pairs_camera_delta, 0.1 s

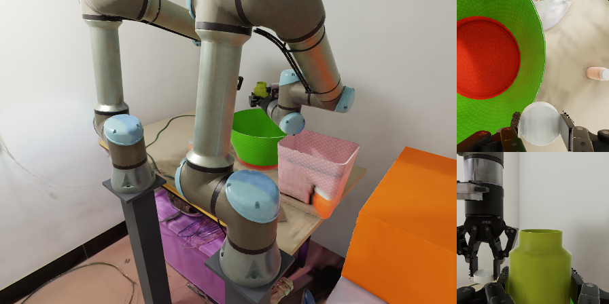R 131 -232 1138, -23 -47 85, 97 -11 20, 61. L -3 -250 1267, 0 88 48, -99 5 -10, 45. Camera 670, 0 -88 -48

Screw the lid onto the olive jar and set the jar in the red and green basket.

R: rotation rx=+0.0 ry=+0.0 rz=-0.1 grip=-40 | L: position x=+29 y=-27 z=-50 rotation rx=+0.0 ry=-0.6 rz=-0.3 grip=-41
